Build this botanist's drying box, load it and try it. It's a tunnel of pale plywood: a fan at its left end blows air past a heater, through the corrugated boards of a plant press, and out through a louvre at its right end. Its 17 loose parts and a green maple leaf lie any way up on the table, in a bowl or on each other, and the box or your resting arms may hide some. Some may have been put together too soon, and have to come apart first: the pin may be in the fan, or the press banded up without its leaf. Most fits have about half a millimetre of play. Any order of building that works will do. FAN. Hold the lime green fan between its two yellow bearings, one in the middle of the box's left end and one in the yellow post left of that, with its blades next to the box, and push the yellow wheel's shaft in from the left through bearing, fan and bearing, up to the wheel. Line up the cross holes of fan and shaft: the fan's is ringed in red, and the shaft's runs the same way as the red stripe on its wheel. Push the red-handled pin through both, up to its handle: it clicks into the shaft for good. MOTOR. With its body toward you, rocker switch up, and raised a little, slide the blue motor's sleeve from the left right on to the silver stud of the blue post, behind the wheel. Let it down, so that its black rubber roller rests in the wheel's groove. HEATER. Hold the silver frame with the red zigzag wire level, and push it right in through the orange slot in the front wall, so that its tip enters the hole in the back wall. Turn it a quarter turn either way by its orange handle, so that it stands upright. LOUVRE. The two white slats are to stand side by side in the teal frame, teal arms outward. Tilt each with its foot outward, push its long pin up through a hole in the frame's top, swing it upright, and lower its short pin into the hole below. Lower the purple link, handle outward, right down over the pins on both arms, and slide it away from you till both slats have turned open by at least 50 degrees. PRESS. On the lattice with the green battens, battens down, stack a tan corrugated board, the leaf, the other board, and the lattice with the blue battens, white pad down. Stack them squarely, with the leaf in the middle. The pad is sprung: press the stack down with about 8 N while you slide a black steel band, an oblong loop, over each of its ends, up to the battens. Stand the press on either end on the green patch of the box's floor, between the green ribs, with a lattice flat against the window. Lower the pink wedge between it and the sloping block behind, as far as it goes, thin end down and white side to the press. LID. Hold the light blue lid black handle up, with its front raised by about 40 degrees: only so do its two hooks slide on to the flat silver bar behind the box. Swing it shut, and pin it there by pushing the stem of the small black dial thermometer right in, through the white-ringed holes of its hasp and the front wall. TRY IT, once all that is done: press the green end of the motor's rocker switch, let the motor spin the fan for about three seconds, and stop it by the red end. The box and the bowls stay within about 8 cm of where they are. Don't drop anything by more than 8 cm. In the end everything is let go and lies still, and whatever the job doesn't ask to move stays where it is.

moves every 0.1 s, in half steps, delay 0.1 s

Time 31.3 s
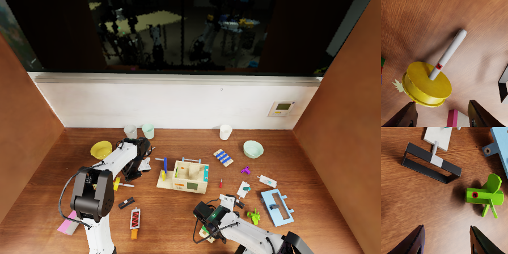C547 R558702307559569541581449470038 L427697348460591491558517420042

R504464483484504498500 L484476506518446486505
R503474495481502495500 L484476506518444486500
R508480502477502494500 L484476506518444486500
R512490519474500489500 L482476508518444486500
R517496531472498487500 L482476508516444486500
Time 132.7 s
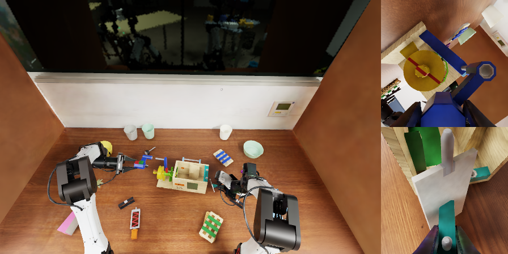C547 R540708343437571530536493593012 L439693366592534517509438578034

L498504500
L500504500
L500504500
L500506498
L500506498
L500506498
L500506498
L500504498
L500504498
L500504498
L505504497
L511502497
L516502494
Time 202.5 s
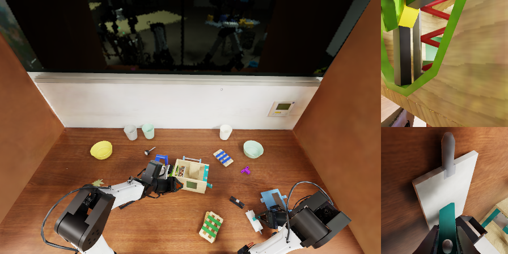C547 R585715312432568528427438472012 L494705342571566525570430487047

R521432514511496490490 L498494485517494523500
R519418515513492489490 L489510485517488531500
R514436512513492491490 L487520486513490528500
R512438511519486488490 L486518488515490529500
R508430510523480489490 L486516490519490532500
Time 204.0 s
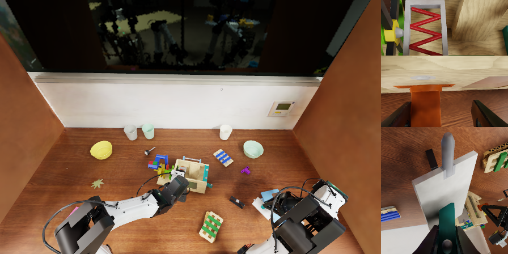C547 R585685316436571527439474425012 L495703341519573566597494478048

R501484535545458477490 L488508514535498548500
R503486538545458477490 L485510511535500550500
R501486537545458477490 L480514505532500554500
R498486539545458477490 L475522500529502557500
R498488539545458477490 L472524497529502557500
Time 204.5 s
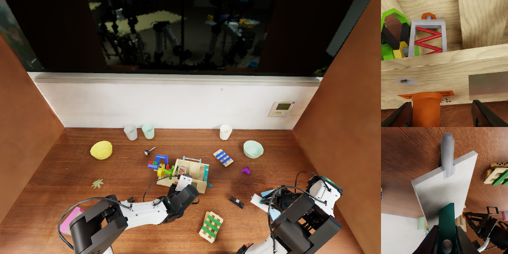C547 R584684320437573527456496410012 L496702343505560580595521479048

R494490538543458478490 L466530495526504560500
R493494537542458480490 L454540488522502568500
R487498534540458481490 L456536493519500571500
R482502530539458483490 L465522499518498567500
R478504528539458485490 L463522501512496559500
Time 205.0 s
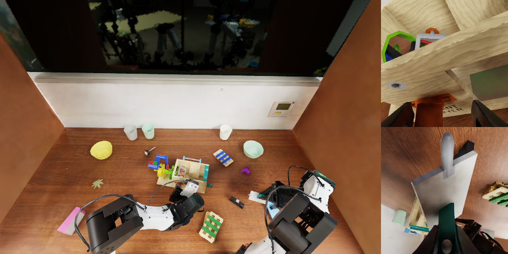C547 R582685325441576528483522404012 L496702343493542590583552482048

R475508525536456487490 L461524500505494553500
R477506527537456485490 L467522500503494538500
R476504529539456485490 L478518498502496525500
R478504529539456485490 L484518498502496517500
R478504529539456485490 L486520498500498515500
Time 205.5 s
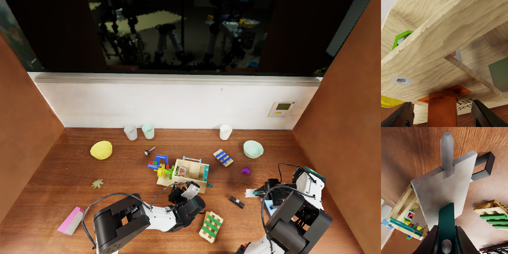C547 R578687329442577527509539408012 L493703344485538591573566485048

R476504529539456485490 L486520498499498512500
R474502530541456486490 L486520497499498512500
R474502530541456486490 L486518497498498510500
R474502530541456486490 L488514497498498508500
R472502530539456485490 L492508498
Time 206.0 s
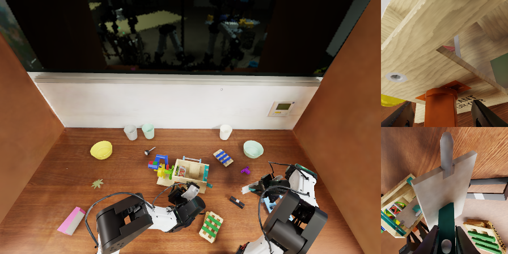C547 R575688334444578528536554424012 L492704344483537591571569485048

R472502530538456487490 L494506499
R470502529538456487490 L494504499
R470502527538456487490 L496504499
R468502527538454487490 L496504499
R468500527538454487490 L496504499
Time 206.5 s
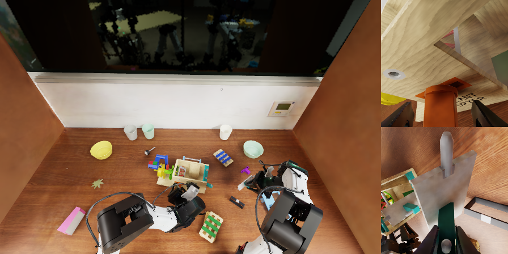C547 R571690338445578530559562448012 L491705344482537591570570485048

R466502528541454486490 L496504499
R466502526540454488490 L496504499
R465500524538454487490
R465500524538454487490
R465502524538454487490
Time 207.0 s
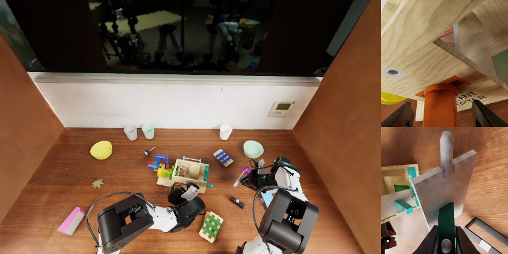C547 R567692344446578532577561483012 L491705343482537591569571485048

R463502524540454488490
R463502522540454488490
R462502521538454489490
R462504519538454489490
R462506519538454489490
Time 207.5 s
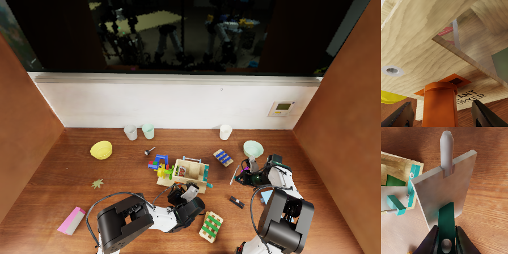C547 R562694347446577534583553513012 L491705343482537591569571485048

R461512515535454491490
R461514515535454491490
R461520515534454490490
R462528511531452491490
R463528509531452491490
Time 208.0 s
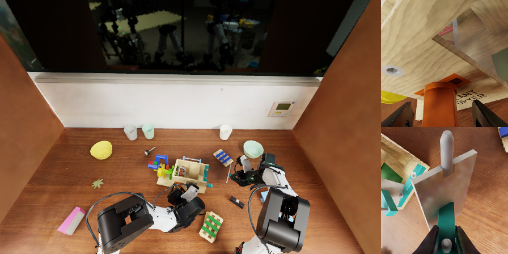C547 R557696351445575536581538544012 L491705343482537591569571485048

R463532507531452491490
R463528507533454492490
R463528507533454492490
R466530504531454491490
R467532502531452491490
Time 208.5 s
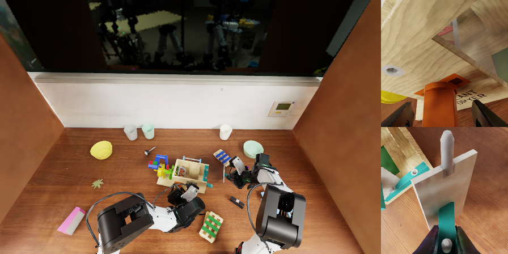C547 R553700353443573537569518570012 L491705343482537591569571485048

R471528501534454490490
R473524501536454489490
R475520500534458490490
R477518500529464493490
R477520494517474498490
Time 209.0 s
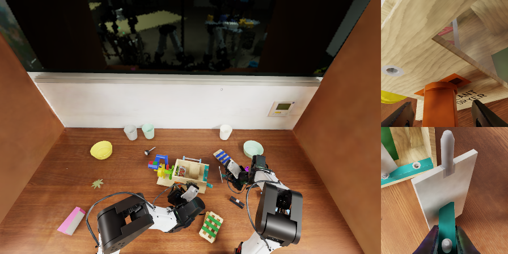C547 R551703354442572539550493586012 L491705343482537591569571485048

R474522487505482503490
R475524483499488506490
R477524486497490505490
R477524486495492505490
R477524486495494505490
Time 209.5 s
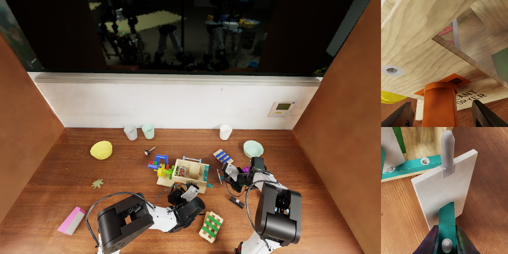C547 R549705352441572537545491589012 L491705343482537591569571485048

R480524489495494505490
R485520492495496505490
R489516495497496505490
R489516495497496505490
R489516495497496505490
R489516495497496505490
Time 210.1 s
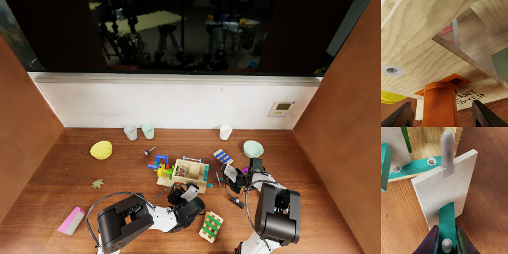C547 R548706351441572536544492589012 L491705343482537591569571485048

R488512497499496504490
R490504498
R494498500
R496498499
hold
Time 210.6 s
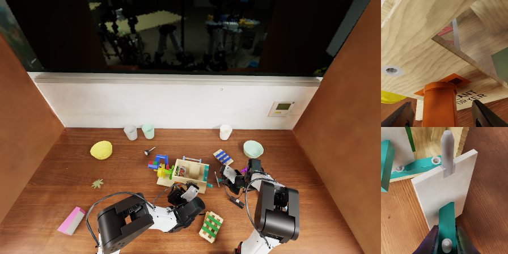C547 R547708351439572534543494590012 L491705343482537591569571485048

hold
hold
hold
L497500497499498489500
L493502496495496478500
L501500496495498470492
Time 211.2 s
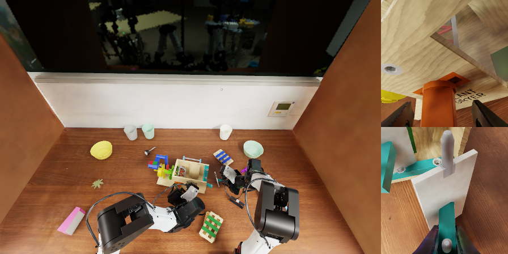C547 R547708351439571534543494590012 L491707342483539590570569484048

L510490502497498462492
L511478507500498467500
L511474507503498474500
L507474506504498483500
L505476505505498487500
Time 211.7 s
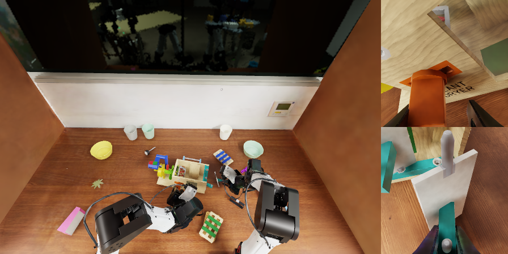C547 R547708351439571534543494590012 L491708342487544589578560482041

L505476505505498489500
L503476505504498491500
L503478505504500493500
L501486504
L500494502
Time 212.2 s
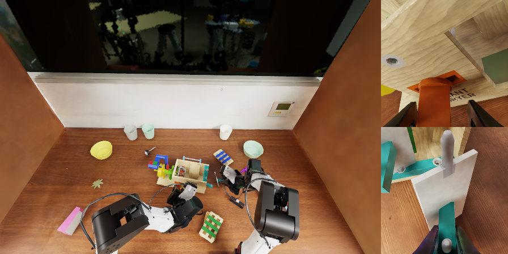C547 R547708351439571534543494590012 L492705343489542590581556484041

hold
L498502500500500502473
L500500500500500502473
L500502500500500502487
L504504499498502500492
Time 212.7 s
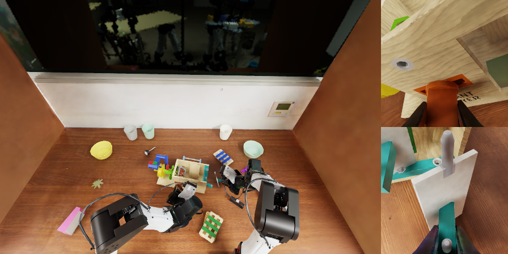C547 R547708351439571534543494590012 L491705343488541590581556485022

L504504499498502500492
L504504499498502500492
L504504499
L504504499
L502502499
hold
L508502500502502517490
L512504501506502534490
L514504503508502548490
L517504504511502554490
L515502504511500554490
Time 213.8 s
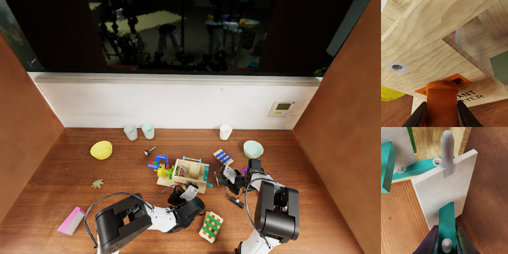C547 R547708351439571534543494590012 L491705343481535592569571487022

L517502506511500552490
L515502506510502548490
L515504504511502546490
L504512501506500543490
L495518497502500540490
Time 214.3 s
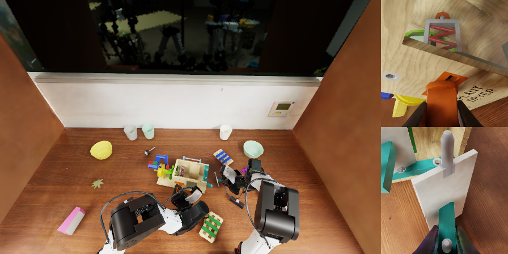C547 R547708351439571534543494590012 L491704343471520593541591493022

L489522495500500533490
L489524493497500526490
L489524495497498526490
L488522497498498531490
L488524497499498535490
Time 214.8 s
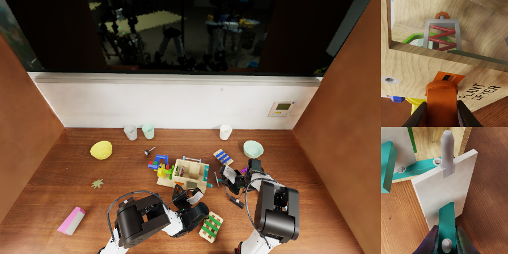C547 R547708351439571534543494590012 L491704343469516594531595495022

L489524495499498535490
L489524495497498534490
L489522495498498532490
L489522495496498530490
L489522495494498530490
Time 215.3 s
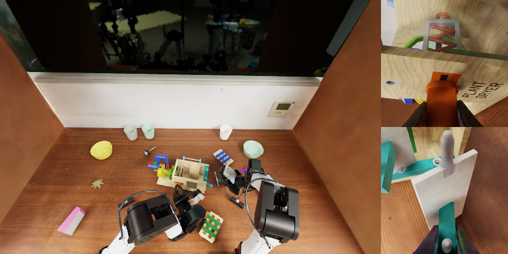C547 R547708351439571534543494590012 L491704343467508594518598498022

L489522495495498526490
L489524495495498526490
L491524496495498526490
L491524496495500526490
L494516499496498522490
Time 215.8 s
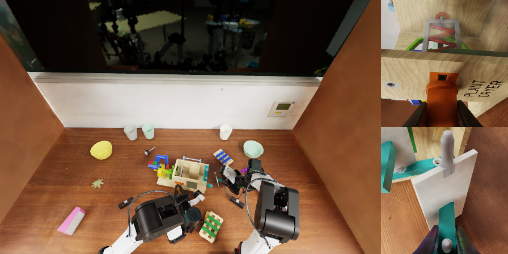C547 R547708351439571534543494590012 L491704343467504594511599499022

L500506500497498518490
L500502500499498512490
L500500500500498508490
hold
hold
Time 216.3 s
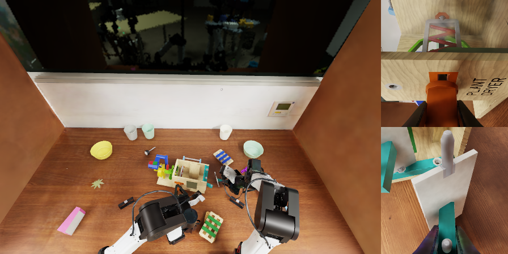C547 R547708351439571534543494590012 L490704343468503595504600498022

hold
hold
hold
hold
hold
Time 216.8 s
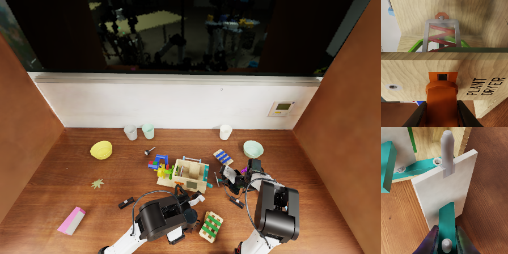C547 R547708351439571534543494590012 L491704343468503595503600498022

hold
hold
hold
hold
hold
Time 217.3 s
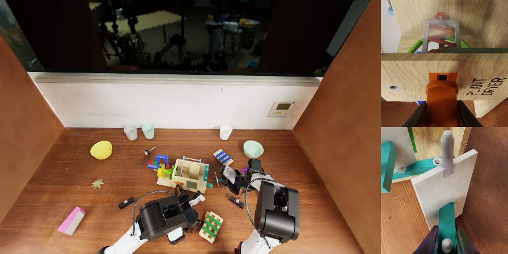C547 R547708351439571534543494590012 L491704343467503594503600498022

L500502500500500500540
L500502500500500500540
L498502500500500500526
hold
hold
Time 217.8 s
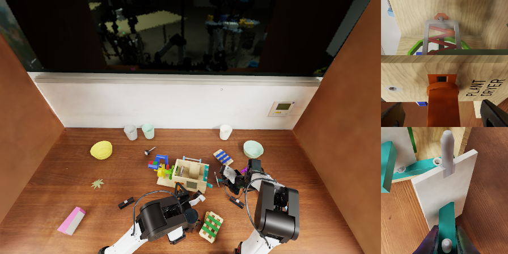C547 R547708351439571534543494590012 L491704343467503594503600498064

hold
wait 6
R496498501 L494496490500500498500
R491496502 L490490481499500496500
R487496503 L495490472498500493500
R485498502 L504478470503500482500
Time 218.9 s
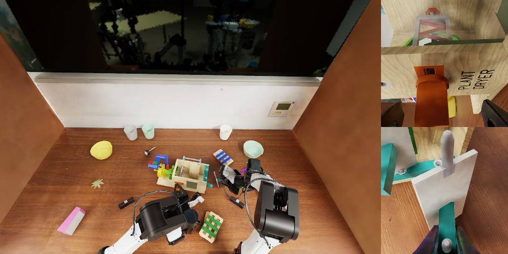C547 R546708351439571534542493590012 L489706342467504594497600494064

R483498502 L526456472511498464500
R483498502 L533452475515496458500
R487496501 L531450485518494455500
R489496503 L529448483518494453500
R489494503 L520454478515494458500
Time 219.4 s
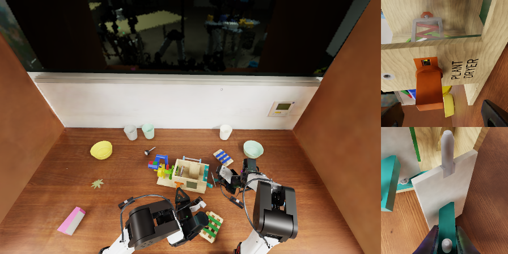C547 R542709351439571533542493591012 L492706337468508595498600491064

R491494504 L520456480515494458500
R493494502 L519458488518492455500
R497492503 L520462493520492454500
R497492503 L518468494520494455500
R497492503 L518476492518496461500
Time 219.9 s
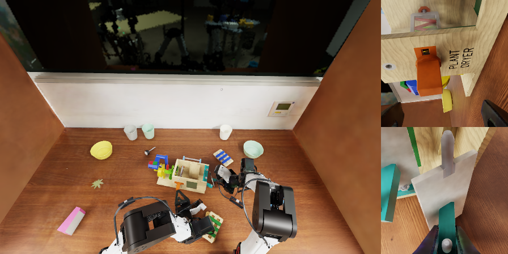C547 R540709352439572533542494591012 L492705334467511594502599489064

R497492503 L517486492516496471500
R499492504 L516490494514498479500
R501492502 L517490498514498479500
R501492502 L516486500513500481500
R501492502 L518484501512502485500
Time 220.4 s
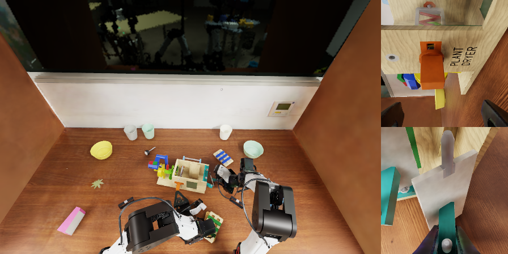C547 R540709352439572533542494590012 L492705333466511593510599492064

R501492502 L516484500509502490500
R500494502 L513484499507502496500
L511484499507502498500
L508486500
L506490500
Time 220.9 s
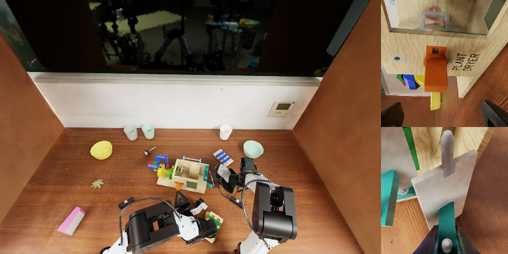C547 R540708352439571534543494590012 L493705333467510594514599495064

L502492500
L502494500
hold
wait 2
R496502499 L499484496492498490500
R490506498 L498468491485496480500
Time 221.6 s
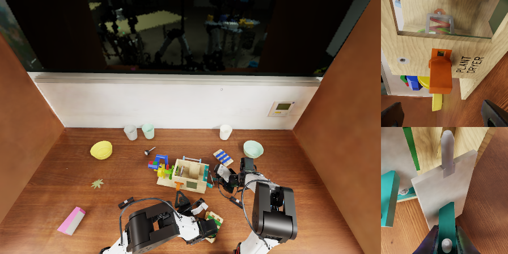C547 R540708352439571534543493590012 L493704333467509594512599495064

R486504505500498502490 L494466484476490463500
R485502511 L491468479469486453500
R486500513499500504490 L475486477462482453500
R490498516 L459500473457478460500
R495500513 L458504471451480465500
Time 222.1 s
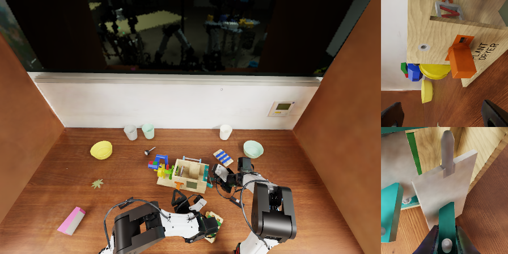C547 R537708353438571534542493591012 L491696329464527589526595481064

R497500512 L461504467449482466500
R499500510 L467498469449482464500
R501500511 L473494468449484466500
R501500511 L475496467449486466500
R501500511 L480496466449488466500
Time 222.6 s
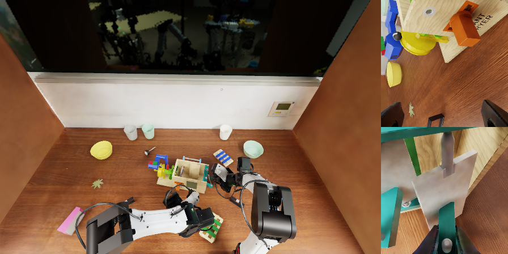C547 R537708353438571534542493590012 L485692324464557574548579462064

R501502511 L482492464449488466500
R500502506 L483490463449490466500
R500502502 L485490461449490464500
L486488459449490464500
L490486460451490465500
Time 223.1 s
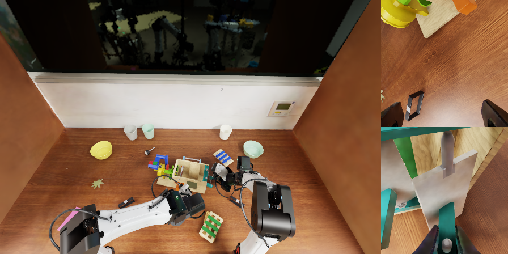C547 R537708354438571534542493590012 L479688319471581552565556449064

L492486459451492465500
L492484459452492463500
L494484459453494465500
L503488466462498470500
L506492469466498473500
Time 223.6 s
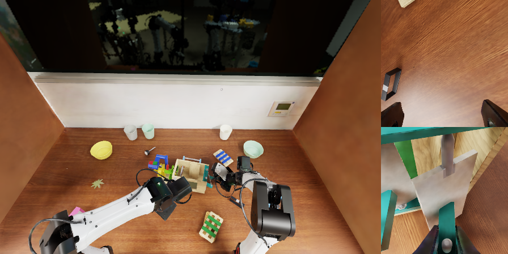C547 R537708354438570534542494590012 L474684314483595527578529445064

L504494470467498475500
L501492471467498477500
L506492477472500478500
L508492477476500479500
L508494475476500479500
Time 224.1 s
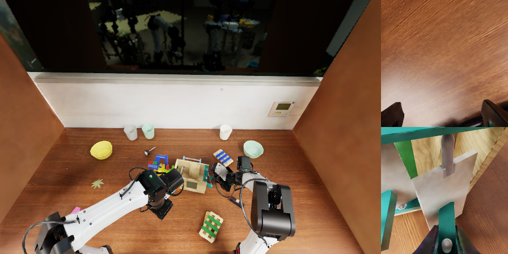C547 R537708354438570534542494590012 L472684310491599509582512444064

L506492475476498481500
L509492480482500483500
L512492486489500485500
L513494491493502488500
L510492492495502488500
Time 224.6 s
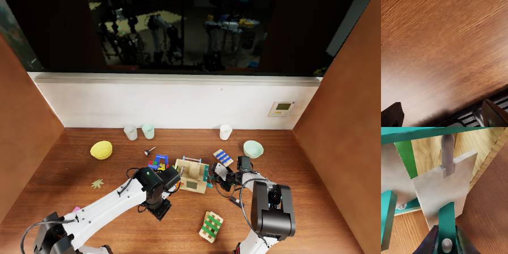C547 R537708354438570534542494590012 L472684308495600501583505445064

L508492494494500490500
L508492494494500490500
L507494496496500491500
L505496495497502495500
L503498497
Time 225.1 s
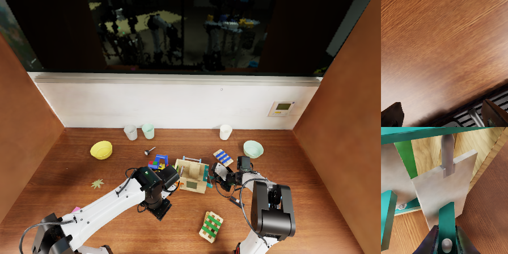C547 R537708354438570534542494590012 L473683307499600499583500445064

hold
hold
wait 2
R499498498501502504490
R496494493500502506490
R493492486500502508490
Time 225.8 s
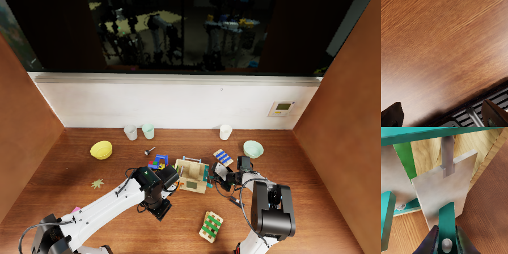C547 R537707354437570535542493590012 L473683307500600498583499444064

R492490482499502510490
R493486480501502513490
R495484480501502513490
R494482484503502513490
R493478486504502516490
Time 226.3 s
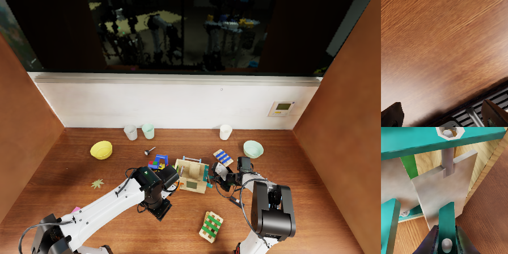C547 R535707354434566535544496590012 L473683307500600498583499444064

R492478492503500513490
R490478498503498511490
R489478503506496510490
R490480506506496510490
R490480506506496510490
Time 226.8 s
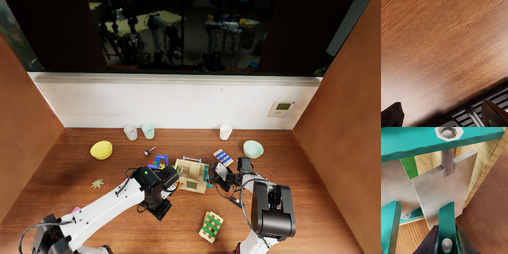C547 R535707354433565536545497589012 L473683307500600498583499444064

R491480504506496510490
R493484502504496507490
R493486502505496505490
R495488503503496503490
R496490501
